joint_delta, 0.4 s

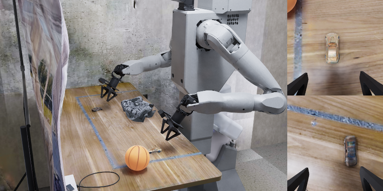R joints 17 -48 2 114 -49 -51 -5, 490 -349 92, 58 18 -79, 28 -96 -2, 74. L joints -40 30 2 -135 42 54 -22, 326 276 87, 58 -6 -81, -10 -100 1, 75. Camera 957 1705 873, -32 -88 -34, -94 34 0

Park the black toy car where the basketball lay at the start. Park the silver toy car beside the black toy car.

R512424514471441552491500 L517522474510536479445499
